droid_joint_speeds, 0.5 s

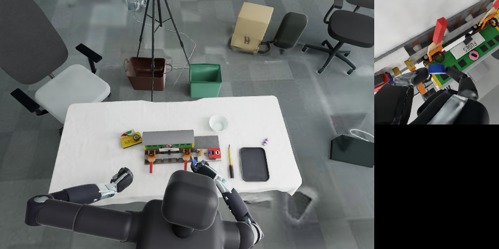R joints -15 -29 27 -113 114 -26 -7, 321 -48 99, 73 49 -48, -17 81 57, 26, tips 17 17 127, 21 74 147, 6 39 86, -11 34 83, -29 33 81. L joints -14 90 -58 -127 -105 20 -16, 248 308 131, 79 23 -57, 29 -96 0, 28, tips -35 9 128, -33 69 144, -11 34 85, 6 36 82, 22 39 80. Camera -10 -12 1197, 46 2 -89, 7 -100 2

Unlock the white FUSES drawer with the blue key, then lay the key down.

[0.22, -0.35, 0.06, -0.18, 0.40, 0.06, 0.04, 1.00, 0.000, 0.000, 0.000, 0.000, 0.000, 0.000, 0.000, 0.000, 0.000, 0.000, 0.000, 0.000, 0.000, 0.000, 0.000, 0.00, 0.00, 0.00, 0.00, 0.00, 0.00, 0.00, 0.65, 0.000, 0.000, 0.000, 0.000, 0.000, 0.000, 0.000, 0.000, 0.000, 0.000, 0.000, 0.000, 0.000, 0.000, 0.000]
